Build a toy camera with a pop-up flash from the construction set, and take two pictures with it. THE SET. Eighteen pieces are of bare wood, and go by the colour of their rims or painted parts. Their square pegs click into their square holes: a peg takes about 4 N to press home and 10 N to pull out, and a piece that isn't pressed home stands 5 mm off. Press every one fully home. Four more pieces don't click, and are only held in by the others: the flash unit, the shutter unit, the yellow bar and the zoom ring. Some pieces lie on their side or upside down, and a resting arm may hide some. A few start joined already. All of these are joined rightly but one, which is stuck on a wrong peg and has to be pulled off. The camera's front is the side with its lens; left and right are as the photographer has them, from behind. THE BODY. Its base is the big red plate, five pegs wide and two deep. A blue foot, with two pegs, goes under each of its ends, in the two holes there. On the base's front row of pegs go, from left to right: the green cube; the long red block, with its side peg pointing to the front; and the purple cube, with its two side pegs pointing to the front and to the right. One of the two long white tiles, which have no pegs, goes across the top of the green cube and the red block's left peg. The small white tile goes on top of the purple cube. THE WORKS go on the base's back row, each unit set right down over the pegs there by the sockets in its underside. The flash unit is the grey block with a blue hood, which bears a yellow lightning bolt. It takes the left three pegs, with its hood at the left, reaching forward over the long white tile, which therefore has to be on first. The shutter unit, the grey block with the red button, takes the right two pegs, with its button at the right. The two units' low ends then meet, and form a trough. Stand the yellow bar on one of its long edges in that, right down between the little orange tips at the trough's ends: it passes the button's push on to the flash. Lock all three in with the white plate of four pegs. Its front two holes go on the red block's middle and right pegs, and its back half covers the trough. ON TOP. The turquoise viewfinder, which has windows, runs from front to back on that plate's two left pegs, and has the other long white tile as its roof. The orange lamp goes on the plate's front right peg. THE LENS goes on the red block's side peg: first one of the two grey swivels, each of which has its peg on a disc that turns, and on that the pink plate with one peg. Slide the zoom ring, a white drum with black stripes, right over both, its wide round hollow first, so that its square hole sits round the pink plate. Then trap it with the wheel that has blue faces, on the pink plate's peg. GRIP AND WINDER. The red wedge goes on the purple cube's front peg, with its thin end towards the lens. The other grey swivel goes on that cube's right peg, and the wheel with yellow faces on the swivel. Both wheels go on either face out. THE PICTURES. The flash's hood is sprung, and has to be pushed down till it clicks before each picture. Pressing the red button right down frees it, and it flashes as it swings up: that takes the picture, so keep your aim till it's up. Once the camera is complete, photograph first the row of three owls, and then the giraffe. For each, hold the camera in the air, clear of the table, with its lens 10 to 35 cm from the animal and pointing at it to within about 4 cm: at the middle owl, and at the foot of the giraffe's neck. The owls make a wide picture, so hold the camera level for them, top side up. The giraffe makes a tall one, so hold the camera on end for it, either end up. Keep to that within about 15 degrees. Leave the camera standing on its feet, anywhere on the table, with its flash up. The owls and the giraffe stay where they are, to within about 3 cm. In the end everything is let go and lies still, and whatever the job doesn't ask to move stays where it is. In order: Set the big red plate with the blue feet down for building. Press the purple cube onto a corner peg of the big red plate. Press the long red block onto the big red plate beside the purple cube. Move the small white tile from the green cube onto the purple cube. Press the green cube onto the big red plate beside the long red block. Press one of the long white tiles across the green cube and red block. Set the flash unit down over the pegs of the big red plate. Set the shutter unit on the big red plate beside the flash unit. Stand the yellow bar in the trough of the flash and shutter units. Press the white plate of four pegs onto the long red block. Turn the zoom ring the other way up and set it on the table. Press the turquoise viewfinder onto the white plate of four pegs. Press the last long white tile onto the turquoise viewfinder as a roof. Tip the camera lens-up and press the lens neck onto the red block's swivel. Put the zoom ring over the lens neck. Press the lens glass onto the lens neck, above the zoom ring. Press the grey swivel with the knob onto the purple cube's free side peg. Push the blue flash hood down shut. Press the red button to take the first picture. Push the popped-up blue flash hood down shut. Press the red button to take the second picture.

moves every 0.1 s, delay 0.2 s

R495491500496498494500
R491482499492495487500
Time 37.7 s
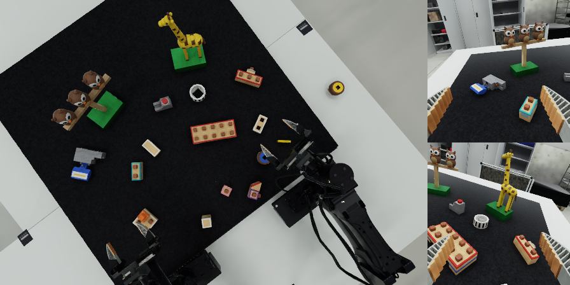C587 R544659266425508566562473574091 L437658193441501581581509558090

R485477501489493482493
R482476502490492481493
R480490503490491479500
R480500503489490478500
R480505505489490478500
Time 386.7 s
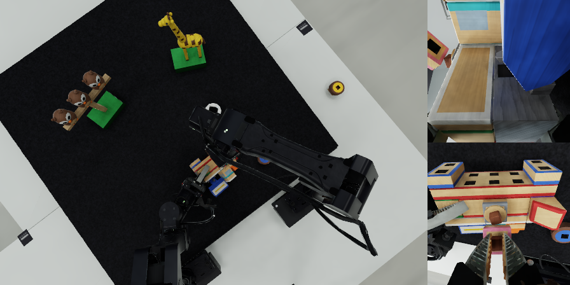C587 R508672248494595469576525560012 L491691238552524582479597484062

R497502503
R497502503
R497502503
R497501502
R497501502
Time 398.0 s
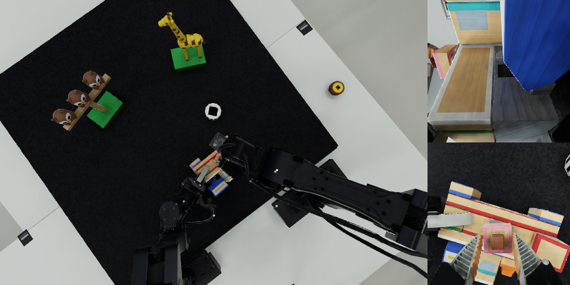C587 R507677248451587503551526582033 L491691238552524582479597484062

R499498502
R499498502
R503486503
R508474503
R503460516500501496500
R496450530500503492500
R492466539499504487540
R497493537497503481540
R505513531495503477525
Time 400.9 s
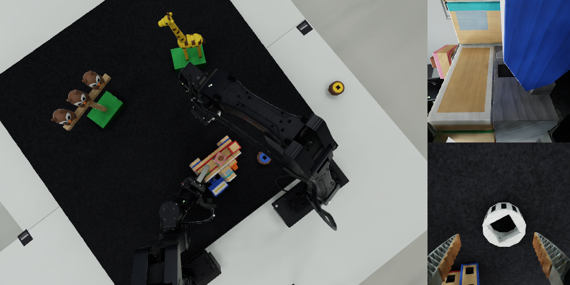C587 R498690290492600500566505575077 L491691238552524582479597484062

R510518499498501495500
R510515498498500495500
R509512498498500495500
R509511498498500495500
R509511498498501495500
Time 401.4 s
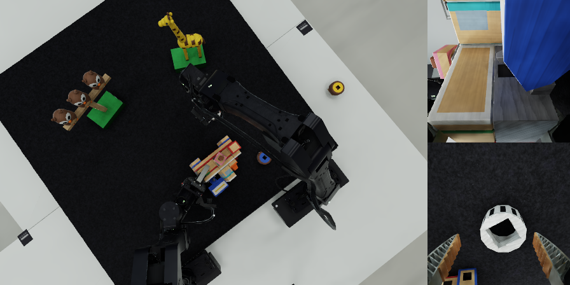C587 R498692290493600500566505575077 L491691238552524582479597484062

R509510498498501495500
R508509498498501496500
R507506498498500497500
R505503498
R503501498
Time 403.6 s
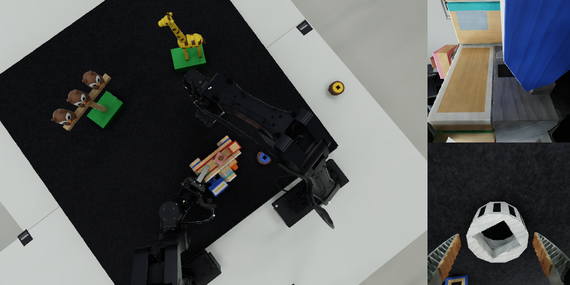C587 R502700289498600498566503575077 L491691238552524582479597484062

R496501504
R496501504
R497501503
R498501502
hold
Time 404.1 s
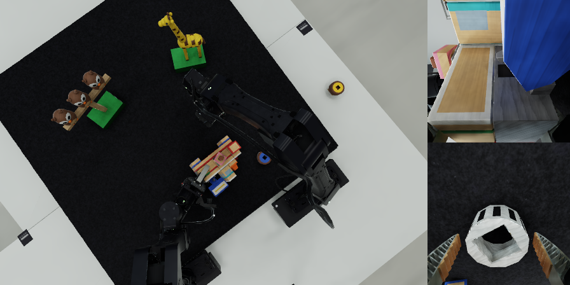C587 R501701289497600498566503575077 L491691238552524582479597484062

hold
hold
hold
hold
R500499500500500500460
R500499500500500500460
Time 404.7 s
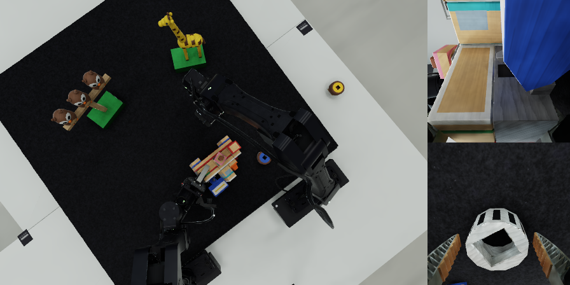C587 R501701290497600499566503575077 L491691238552524582479597484062

R500499500500500500478
R500499500500500500479
R500499500500500500479
R500500500500500500479
hold
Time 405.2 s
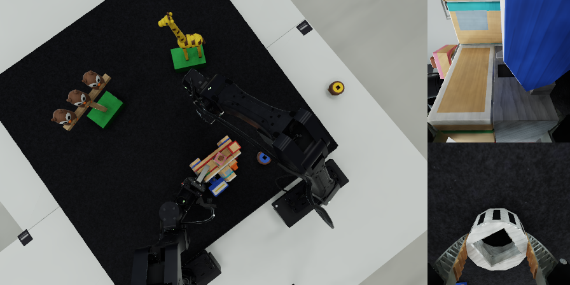C587 R501701290497600499566503575057 L491691238552524582479597484062

hold
R500489500
R500480499
R500460489499503501490
R499442480498506504490
R501430467497510507490
R500422457497513510490
R503427447495514511490
R509439440492515509490
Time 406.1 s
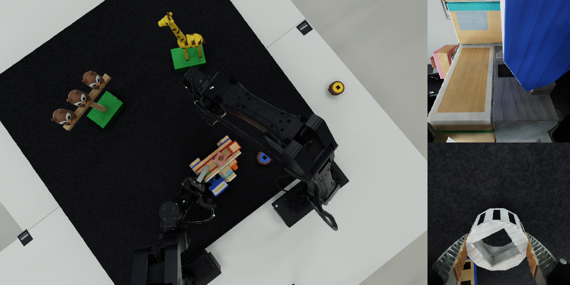C587 R502689286496600498570504571057 L491691238552524582479597484062

R513454443490515507490
R513463449490515506490
R512468453490514506490
R512473456491513506490
R511477458492512506490
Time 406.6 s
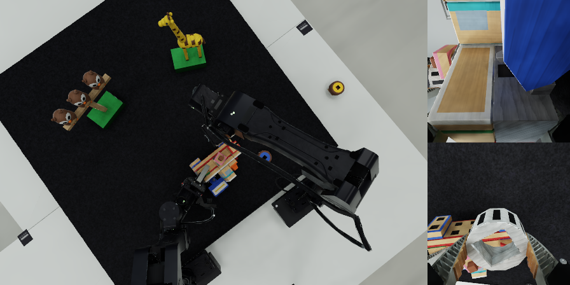C587 R505669267486599493579515559057 L491691238552524582479597484062

R510481463493510506490
R505485474494508505490
R502493480496506505490
R500499483496505504490
R500501483497504504490
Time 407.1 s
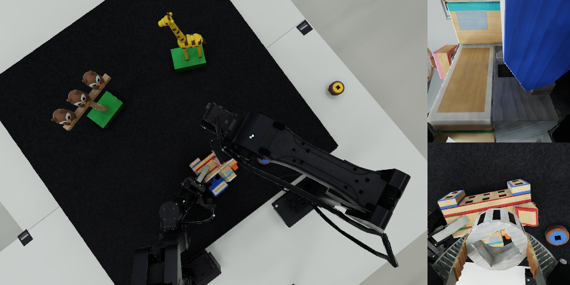C587 R510664254482597487585522548057 L491691238552524582479597484062

R497497486498503506490
R495493491500502507490
R495490494500501506490
R494489496500501506490
R495490496500500505490
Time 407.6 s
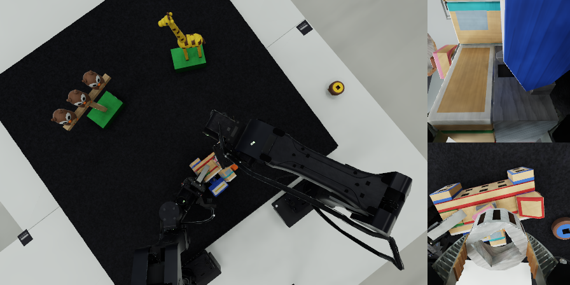C587 R512668250482597485587523544057 L491691238552524582479597484062

R495493495500500505490
R494496495500500505490
R495499495500500504490
R495502495500500503490
R495502495500500503490
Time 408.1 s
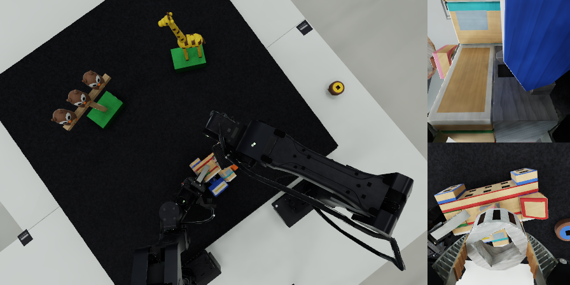C587 R511668250480597485587525543057 L491691238552524582479597484062

R496500496500500503490
R497499497
R497497498
R498497497
R498496497
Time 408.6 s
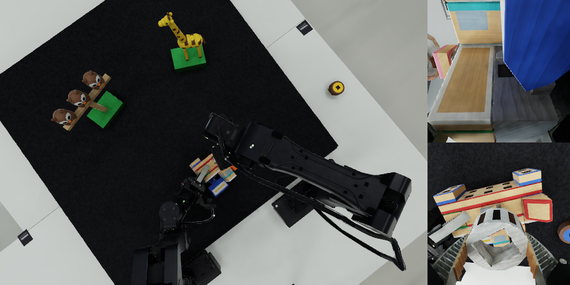C587 R510669249479597485586525544057 L491691238552524582479597484062

R499496497
R499496497
R499497498
R499498499
hold
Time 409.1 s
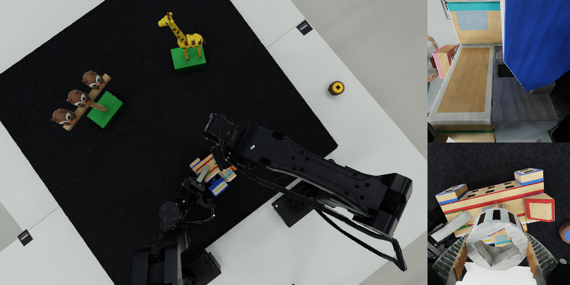C587 R510669249478596485586526543057 L491691238552524582479597484062

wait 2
R499502499
R497504498501500501490
R495506497
R496505498
R496505500
R497507501
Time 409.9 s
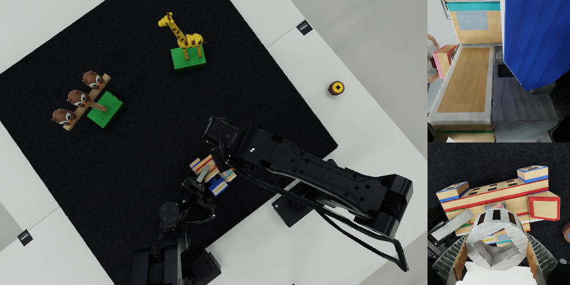C587 R509670247478596485586527544057 L491691238552524582479597484062

R498506502
R498504502
R498502502
R499502502
R500502502
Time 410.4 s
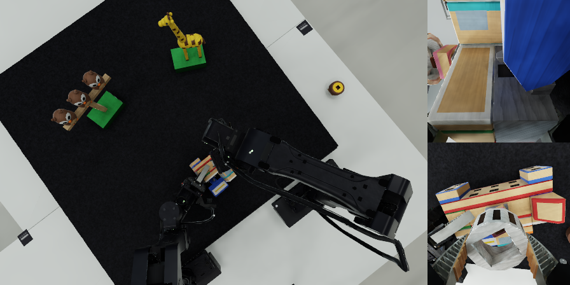C587 R508671247477596485586528544057 L491691238552524582479597484062

R500502502
R500502501
R500502501
R500502501
R500502501
hold
hold
R500502501
R500502502501501500490
R500502502
R500502502
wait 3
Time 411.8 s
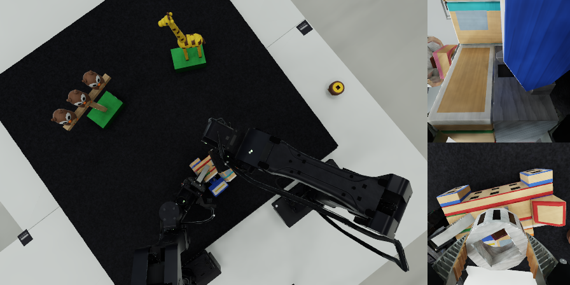C587 R508672247476596486586528543057 L491691238552524582479597484062

hold
hold
hold
hold
R501499501
R501499501
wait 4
R501502501
R501505501499500499490
R501506500
R500506500499500498490
R500506500
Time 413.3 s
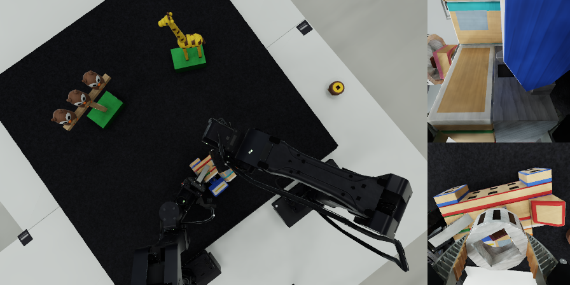C587 R508672247477596486586527543057 L491691238552524582479597484062

R500505500
R498506499
R497507499500500501490
R497510499
R497511499500500502490
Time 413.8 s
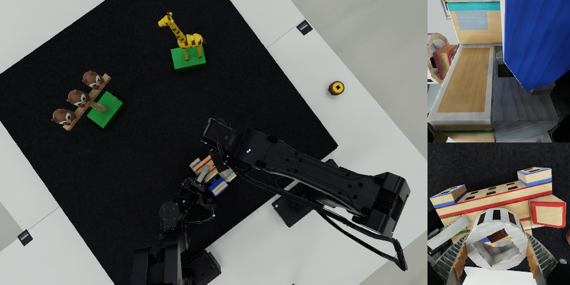C587 R508674247478596485586527543057 L491691238552524582479597484062

R497508499
R497506499
R498502499
R499502499
R500502499
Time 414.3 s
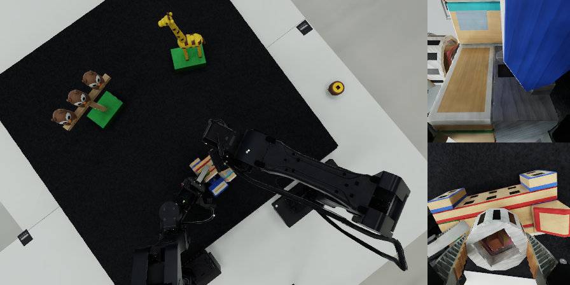C587 R508677247476596486586528543057 L491691238552524582479597484062

R500502499
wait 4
R500501498
R499500498
R499500498
hold
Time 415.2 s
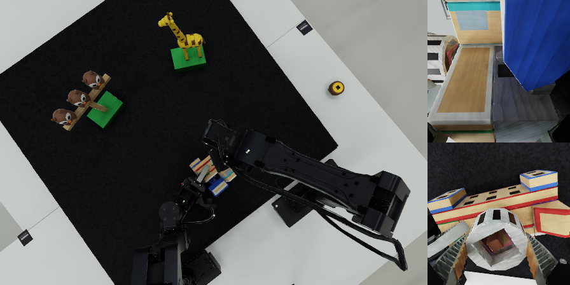C587 R508677247476596486586528543057 L491691238552524582479597484062

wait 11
R499498501
R498498501
R498498501
R498498502
R498498501
R499498501
hold
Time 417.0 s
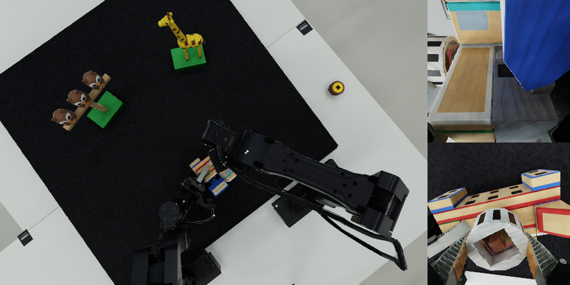C587 R507677247476596486586528543057 L491691238552524582479597484062

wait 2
R500502500500500499490
R501506500499500498490
R501507499
R501507499
R501504499
R501504499
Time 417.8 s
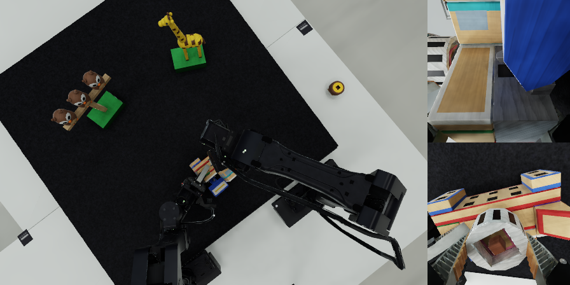C587 R507678247477596485586527543057 L491691238552524582479597484062

R500506498
R499508497500500501490
R499510497
R499512497
R499510498
R499508498
R500507499
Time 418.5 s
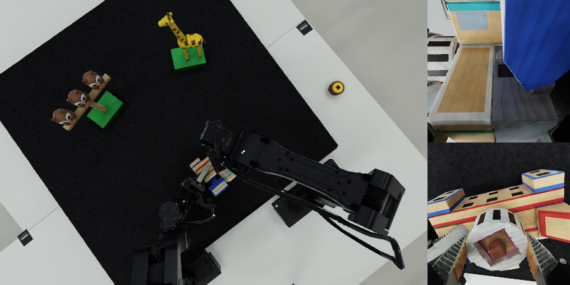C587 R507679247477596485586527543057 L491691238552524582479597484062

R500507499
R500506499
R500506499
R500505499
R500503499
hold
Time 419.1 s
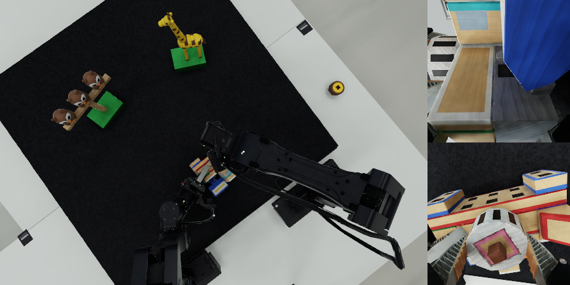C587 R506681247476596485586528543057 L491691238552524582479597484062

hold
hold
R500501500500499499521
R500500500501499499521
R500500499501499499517
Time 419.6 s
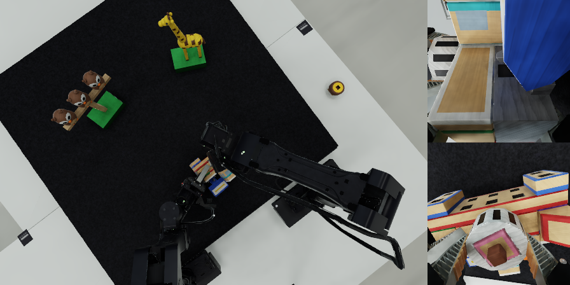C587 R506681247476596486586528543058 L491691238552524582479597484062

hold
R504487502
R507475504
R511464504
R515458503
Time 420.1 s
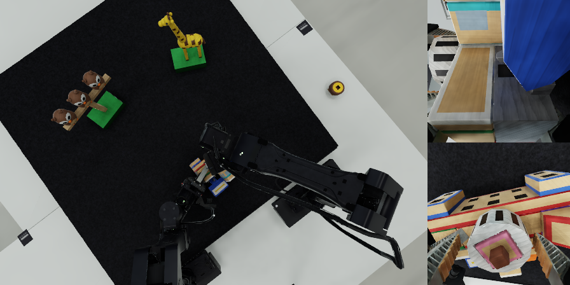C587 R506681246476596486586528544077 L491691238552524582479597484062

R530466503502502498500
R542476503503504495500
R545486503503504493500
R551497501503505491500
R553503501503505490500
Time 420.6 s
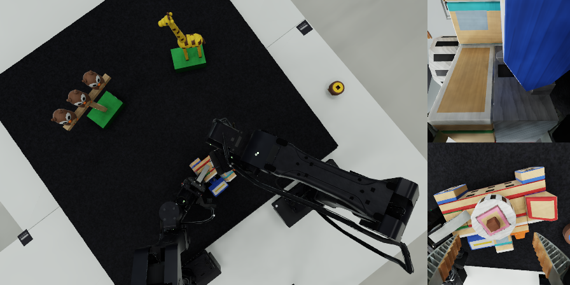C587 R512670248476596489587526542077 L491691238552524582479597484062

R549505500504504490500
R548504500504504491500
R548506500505504491500
R547507500504504491500
R547511498504504491500
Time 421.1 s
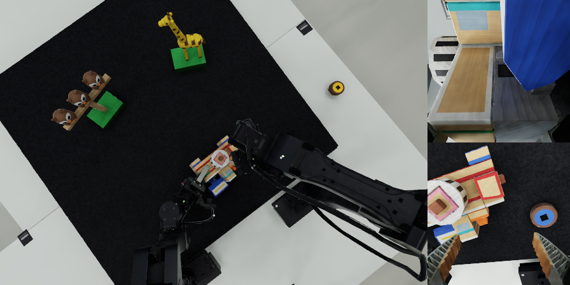C587 R528672248485599494592516536077 L491691238552524582479597484062

R546514498504504491500
R542515497503504491500
R527499500503502494500
R513484502502501497500
R506498503502500498496
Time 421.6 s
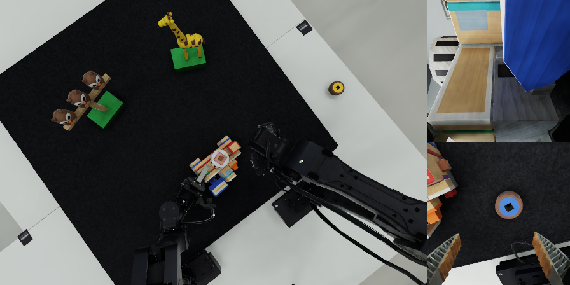C587 R544677247495600498595506531077 L491691238552524582479597484062

R503515504
R503533503
R502530502
R500527504
R498523506502500502500
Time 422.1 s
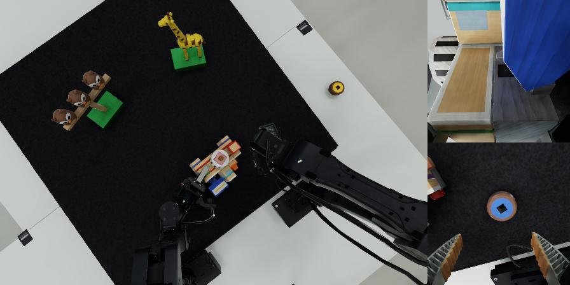C587 R546682246498600498595502530073 L491691238552524582479597484062

R500524504
R501522503
R500514503
R500511503
R501510502
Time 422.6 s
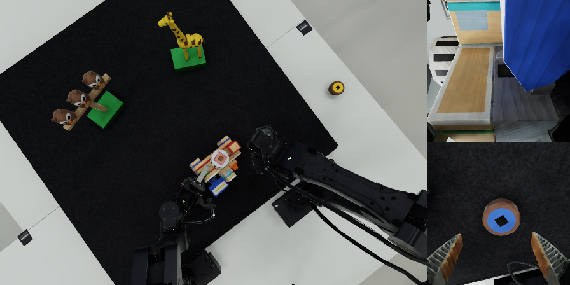C587 R546691247498600499595502530073 L491691238552524582479597484062

R504511501
R505511500
R505510500
R504510500
R504508500
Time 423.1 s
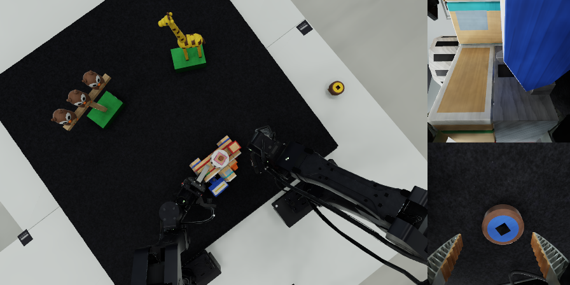C587 R546695247497600499595503530073 L491691238552524582479597484062

R504505500
R504502501
R504501500
R505501500
R505501499
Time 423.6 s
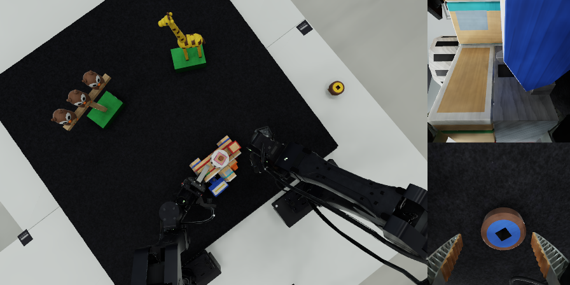C587 R546697247496600500595504530073 L491691238552524582479597484062

R505501499
R504501499
R503500500
hold
hold
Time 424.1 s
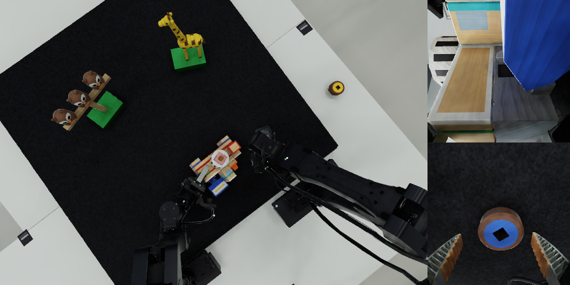C587 R547698247497600500595503530073 L491691238552524582479597484062

hold
hold
hold
hold
hold
hold
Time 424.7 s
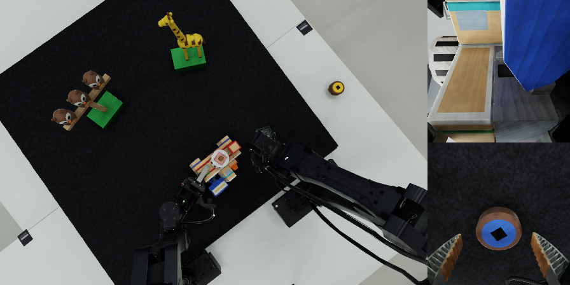C587 R547698247498600499595502531073 L491691238552524582479597484062

R500504501501499500500
R500508501
R501510501500498500500
R499511502
R498509503
R497510502
R497510502
R497511502
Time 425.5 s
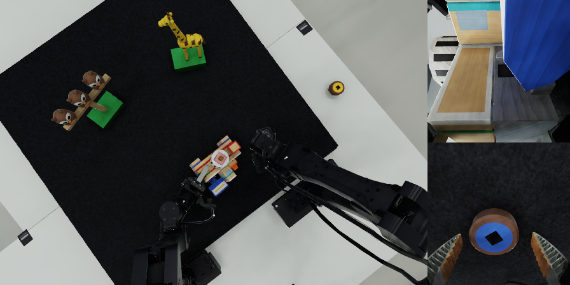C587 R548700247498600499595502532073 L491691238552524582479597484062

R497509502
R496506502
R496504501
R497503501
R498503500
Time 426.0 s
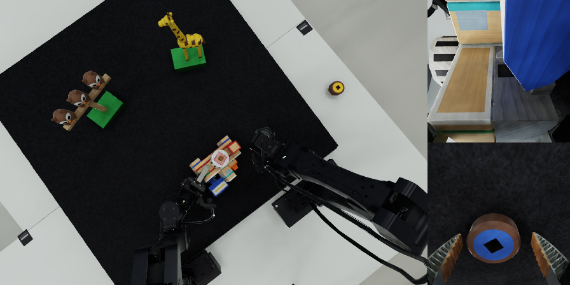C587 R548703247498600500595502532073 L491691238552524582479597484062

R498503500
R498503500
R498502500
hold
hold
